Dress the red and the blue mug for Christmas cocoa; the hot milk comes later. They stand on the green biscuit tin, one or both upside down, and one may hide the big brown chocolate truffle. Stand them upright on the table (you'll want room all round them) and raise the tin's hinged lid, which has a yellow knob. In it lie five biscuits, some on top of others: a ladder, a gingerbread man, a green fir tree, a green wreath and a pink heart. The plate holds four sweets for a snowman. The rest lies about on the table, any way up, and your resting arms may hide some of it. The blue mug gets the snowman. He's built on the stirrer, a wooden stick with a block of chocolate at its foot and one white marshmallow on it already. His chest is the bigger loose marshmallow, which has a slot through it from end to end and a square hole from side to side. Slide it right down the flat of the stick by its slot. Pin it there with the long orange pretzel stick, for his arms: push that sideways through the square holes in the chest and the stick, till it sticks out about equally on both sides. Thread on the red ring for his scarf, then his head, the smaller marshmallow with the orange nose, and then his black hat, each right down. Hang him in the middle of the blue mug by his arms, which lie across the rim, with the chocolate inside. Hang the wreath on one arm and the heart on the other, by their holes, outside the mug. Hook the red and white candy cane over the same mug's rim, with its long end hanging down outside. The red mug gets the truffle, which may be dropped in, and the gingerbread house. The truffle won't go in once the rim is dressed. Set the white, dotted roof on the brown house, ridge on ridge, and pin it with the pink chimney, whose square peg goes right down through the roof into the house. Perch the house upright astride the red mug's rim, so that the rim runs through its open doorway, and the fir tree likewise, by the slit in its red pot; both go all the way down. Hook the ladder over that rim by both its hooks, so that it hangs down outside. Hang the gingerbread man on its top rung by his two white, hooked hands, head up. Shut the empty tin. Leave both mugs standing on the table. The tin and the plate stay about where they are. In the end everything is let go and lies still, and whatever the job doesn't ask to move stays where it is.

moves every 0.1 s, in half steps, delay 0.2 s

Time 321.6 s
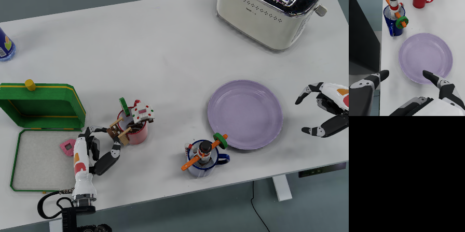C568 R568691327433574494487496599055e621621249 L460715322575506566434499575023e431698209

L500510502
L500506502
L500504502
hold
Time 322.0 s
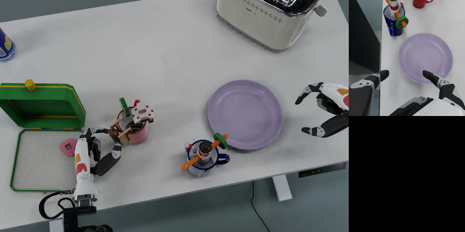C568 R568691327433574494487496599055e621621249 L460717322575506566434499575023e432698209

hold
L500500500500500500520
L500500500500500500520
L500500500500500500516
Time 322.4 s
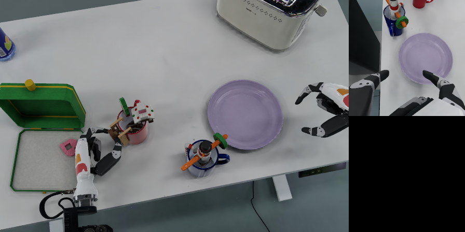C568 R568691327433574494487496599055e621621249 L460717322575506566434499575023e432698210

L500500500500500500505
hold
hold
hold
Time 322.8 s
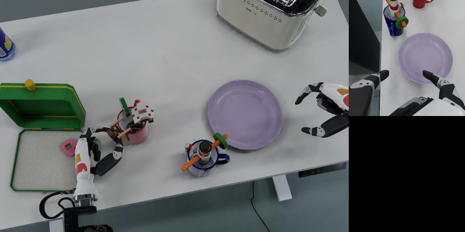C568 R568691327433574494487496599055e621621249 L460717322575506566434499575032e432698209

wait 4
L491490492500500500507
L481480484500500500507
L464468475499504506506
L453458468496506511505
L455476479494510519508
L465498491493516525507
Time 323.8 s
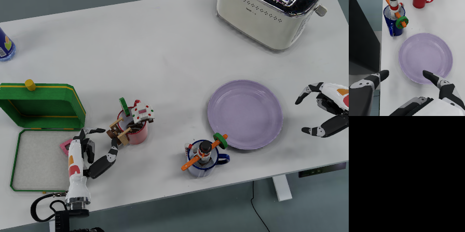C568 R568691327433574494487496599055e621621249 L456712319576508564436499577035e427696206

L469510502492520531505
L471508504493520533500e457474512
L471510504493518533507e463476511
L473510505492516529507
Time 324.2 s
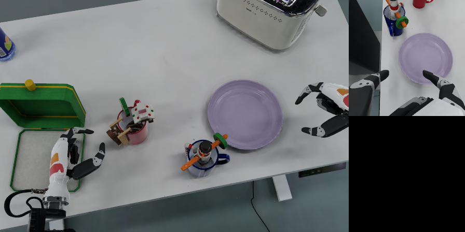C568 R568691327433574494487496599055e621621249 L450711318581524554446492584039e416691205

L473510505492518531506
L470510506492520533500
L468510506492518531507
L470506506494518529507
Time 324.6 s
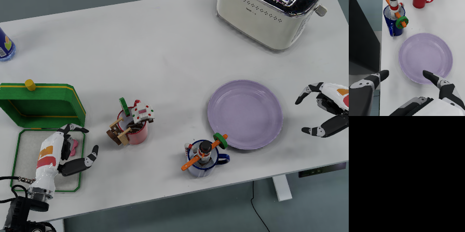C568 R568691327433574494487496599055e621621249 L446714318580544541460488591043e409686208

L472508507494518529505
L470508508493520533500
L472506507494520531507
L472502509495516527507
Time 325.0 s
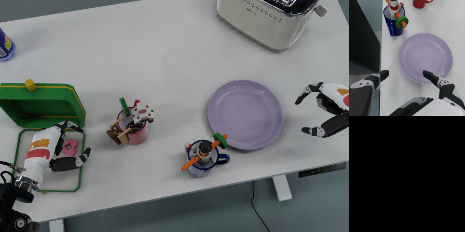C568 R568691327433574494487496599055e621621249 L441717319573562527476486596046e403679213

L472506509494518529506
L472506509493520533500
L471502511494518531507
L474502509495516527507
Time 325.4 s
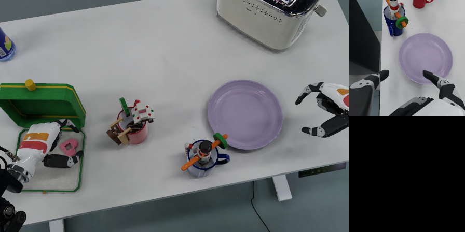C568 R568691327433574494487496599055e621621249 L437719319561578514493489599050e400674218

L474504509495518527506
L476504508495516526500
L480498508496512520500
L487502506497508514507
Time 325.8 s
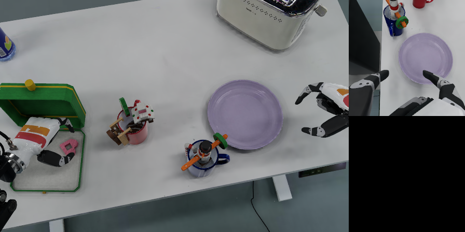C568 R568691327433574494487496599055e621621249 L432721320546589502508494600054e398668224

L489504506498506510507
L493508503498506510505
L495508503498506510500
L496508501498506508500
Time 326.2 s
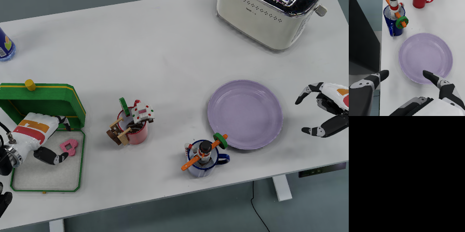C568 R568691327433574494487496599055e621621249 L429722321537593498514497599057e398666227

L493508503498506508500
L498506502499502506500
hold
hold
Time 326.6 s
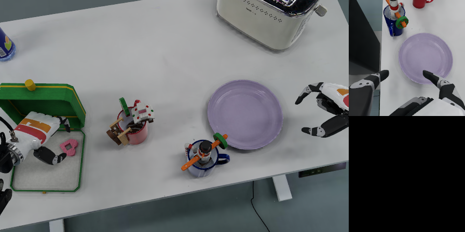C568 R568691327433574494487496599055e621621249 L428724321532595495518499598057e399665229

hold
hold
L500516498
L502530498500502502500
L502534498
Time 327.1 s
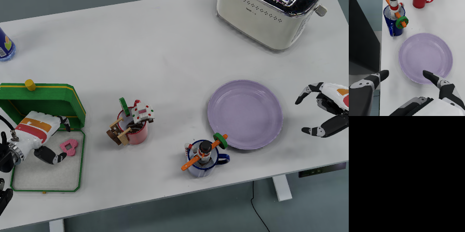C568 R568691327433574494487496599055e621621249 L428724321531595495518499598057e399665229

L504524499
L504520499
L504518499500500500493
L502514498500500500492
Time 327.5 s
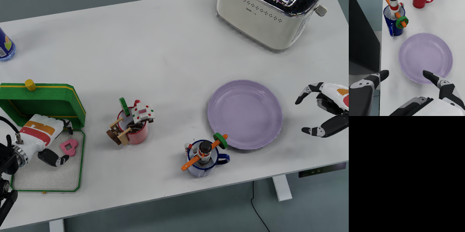C568 R568691327433574494487496599055e621621249 L429730321530595495518499598057e400667230

L502512498
L502512498
L502514498
L502510498
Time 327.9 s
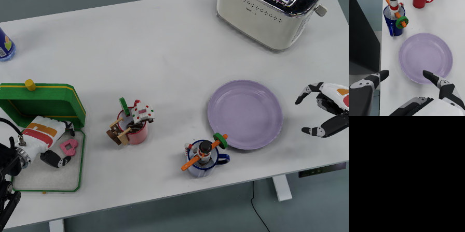C568 R568691327433574494487496599056e621621249 L429732321530595495518499598056e401668230

L500504500498502500492
L500502500500502500492
L500502500500500502460
L500502500500500502460
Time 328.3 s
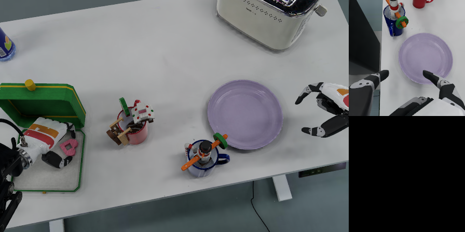C568 R568691327433574494487496599056e621621249 L430734321530595494519500598050e402669231

L500502498500500500461
L500502498500500500461
L500502498500500500461
hold
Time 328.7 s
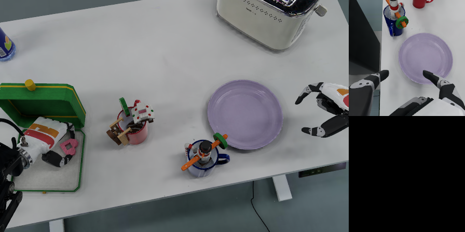C568 R568691327433574494487496599056e621621249 L430734321530595495519500598043e402669231

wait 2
L501478496
L502452492
L507434485496500489490
L511434476492500478490
L516448472487498471490
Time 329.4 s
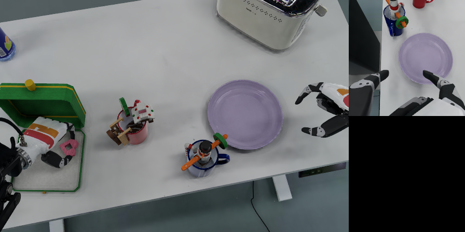C568 R568691327433574494487496599056e621621249 L431729319532595493519501598043e400667229

L518464473483496470490
L519472473479496471490
L519472475477496471490
L518472479475494473490
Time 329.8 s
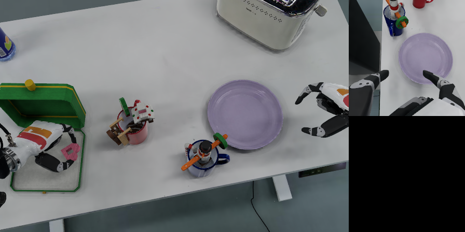C568 R568691327433574494487496599056e621621249 L435720313550585483518509598043e397664226

L518472481472492474490
L520474481472492478490
L522476484472494478490
L522476484472492478490
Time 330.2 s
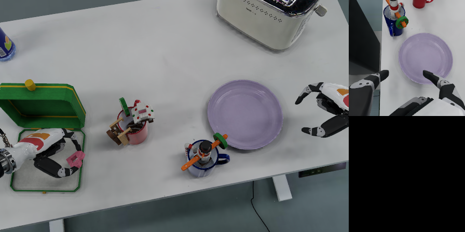C568 R568691327433574494487496599056e621621249 L439715307567568470517525595043e397664226

L521476486471490480490
L523480484469490482490
L523484484469490480490
L525484485471490480490e496484509
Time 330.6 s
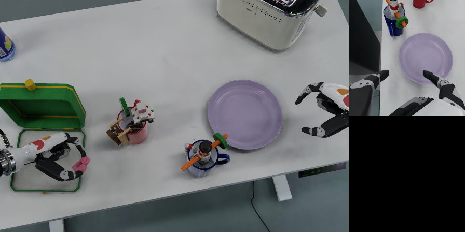C568 R568691327433574494487496599056e621621249 L444711303578549461517544588043e397664227

L525486485471488482490e491476506
L518480493472484484490
L520482492473484482490
L525490489473484482490
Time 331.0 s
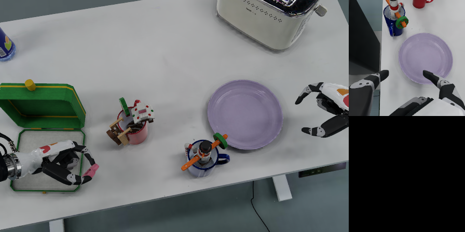C568 R568691327433574494487496599056e621621249 L450708299587527459518561578043e397663228

L525494489473482481490
L527498489475480481490e489486492
L527500489475478481490e488484489
L525492499480476480490
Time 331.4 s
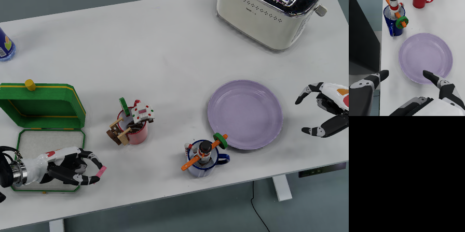C568 R568691327433574494487496599056e621621249 L455707296594506467518573566043e397663227

L525498495478476479490
L528506491476478479490
L530506494477476481490e496498491
L533506496477476481490e495496493
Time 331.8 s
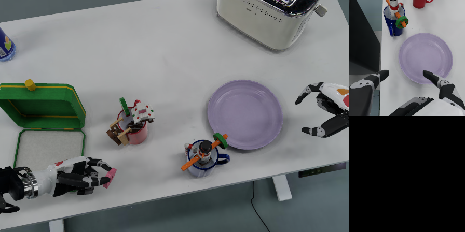C568 R568691327433574494487496599056e621621249 L461706295598487483520580556043e395662224

L528498501479476482490
L530504502475476483490
L533508498472478484490
L535506499472480484490
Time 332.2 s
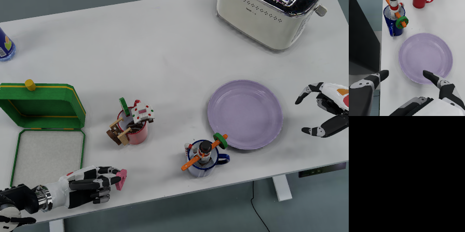C568 R568691327433574494487496599056e621621249 L467707294596473504522586546043e395663222

L533506500470480486490
L533506500468480488490e502498509
L532504502467480490490e502496513
L529498508471482494490
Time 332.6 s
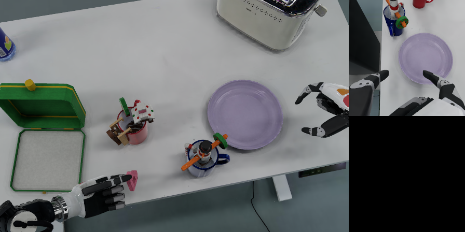C568 R568691327433574494487496599056e621621249 L474710294591466526526592529043e396666221

L531498506469484494490
L532498504467486493490
L530498504467486493490
L529496506466486495490
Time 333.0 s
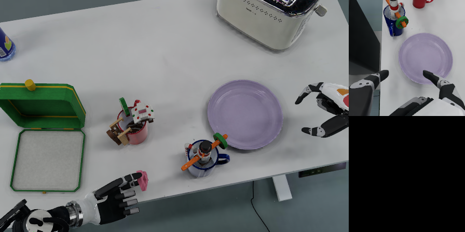C568 R568691327433574494487496599056e621621249 L479711294584471546528596510043e397666223

L529496506466486497490
L529496506466486497490e512494533
L527496505466488497490e513490537
L525494509468488498490
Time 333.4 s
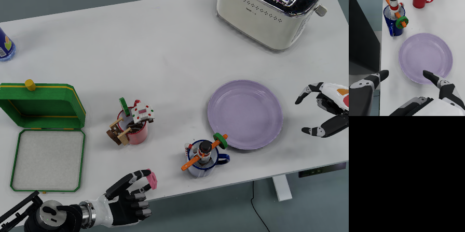C568 R568691327433574494487496599056e621621249 L485712294577483561531594487043e399668227

L527494509468488498490
L527498505466488497490e515474548
L525496507466488497490e512444563
L519486520471488501490
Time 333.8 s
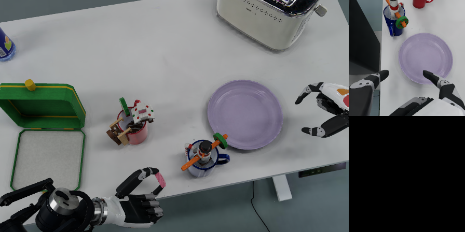C568 R568691327433574494487496599056e621621249 L490713294571500570535587465043e402666233

L522484523471488501490
L516490513484494501490
L513486517498498502490
L512494513496496501490e513472525
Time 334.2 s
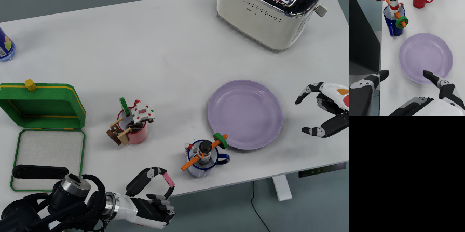C568 R568691327433574494487496599056e621621249 L494714295565517574540576449043e405658244

L515498509494498501490e515468527
L513488517498498500490
L512492513496498499490
L511496508494498499490e514476521
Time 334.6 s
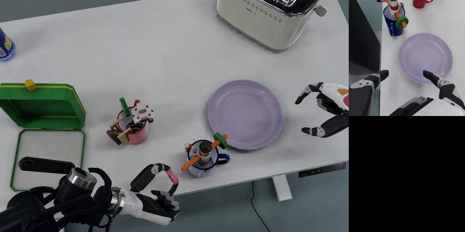C568 R568691327433574494487496599056e621621249 L496713296563520575540574446043e408653248

L513496509496498499490e518468524
L510488512
L507490507
L501496504
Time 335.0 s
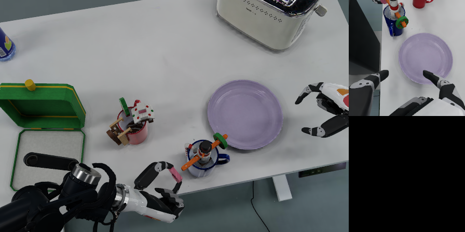C568 R568691327433574494487496599056e621621249 L498713297562523575542572444043e410650251

hold
hold
hold
hold
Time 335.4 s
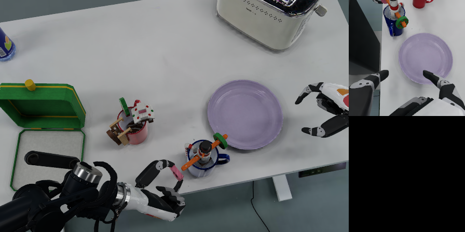C568 R568691327433574494487496599056e621621249 L498713298562522575542572445043e411649252

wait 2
L502500500
L504500499498502498490
L509500504
L512500511e522474521
L516500511e526466525
L519488520
L514492511
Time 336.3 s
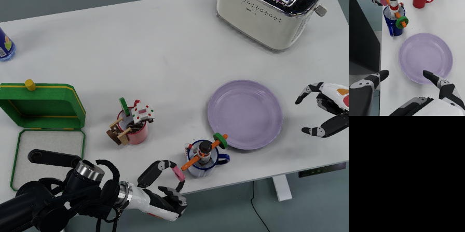C568 R568691327433574494487496599056e621621249 L500714298562523575542570443043e413647254

L509498506
L509500506e519476516
L511500508e523470517
L512492511
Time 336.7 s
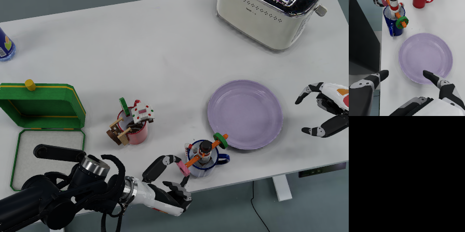C568 R568691327433574494487496599056e621621249 L502713300562523575542571443043e416645257

L509494508
L505500505
L504500503e513486507
Le509486506
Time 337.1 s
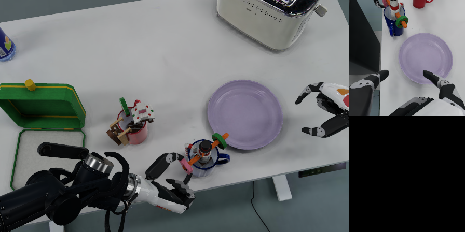C568 R568691327433574494487496599056e621621249 L504713302563522575542571444043e419641259

L504496503502500500520
L502500500500500500520
L500500500500500500517
L500500500500500500506
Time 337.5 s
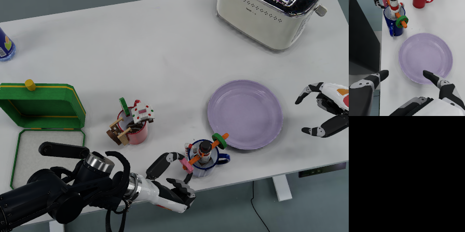C568 R568691327433574494487496599056e621621249 L504713302562522575542571444046e420640260

hold
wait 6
R481512502494502509494 L488498489
R462526505488504518494 L474498479
R459534502488504520489 L475490473497494493500
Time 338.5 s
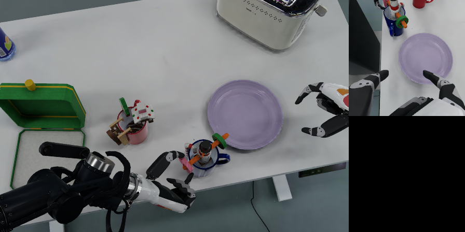C568 R567691327432573494487496599056e621621249 L504713302563522575542571444051e420640259

R465532501488504518491 L485480471493486484500
R469528502489502516489 L508480479486480477500
R471524502489502514493 L525486489483478472500e491522492
R473522503491502513500 L530490494483478472500
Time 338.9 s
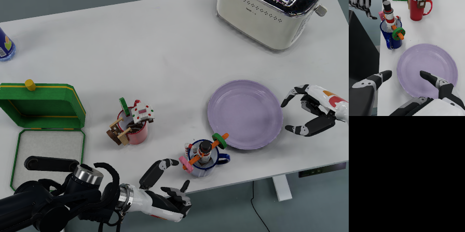C568 R560696328422562491490502600044e618624256 L502710297560520578551566444051e414640256

R471522501491502515500 L528490493485478475500
R469524502491502517500 L523488496485476475500
R465528503488502518500 L519488498483476474500e488550479
R463528503488502518492 L512490502482476476500e485556475
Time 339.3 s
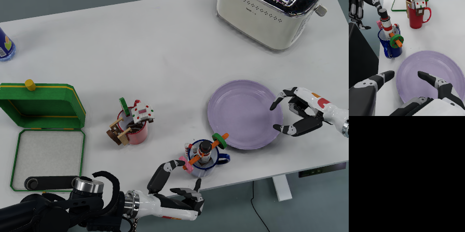C568 R554700329416553489492507599038e616628261 L507706297549518585571548448052e413645254

R463528503488502518492 L502498502478474477500
R463528503488502518488 L497498506480472478500
R463528501488502518492 L495496507482472478500e488552467
R467526502491502517500 L488498508480474478500e487560461
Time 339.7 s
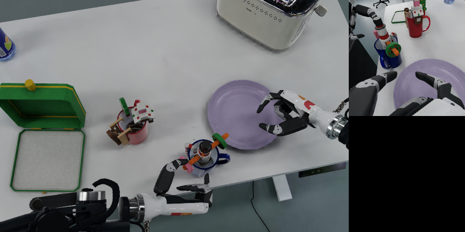C568 R547705330409540487492514599027e612634266 L509703298537522590586528458052e411654250

R471524502491502515500 L483510505478472479500
R471522501491502515492 L478512506479472482500
R469522500491502515492 L478508506479472482500e494554456
R470518496491502513500 L479514512483478484500e501558455
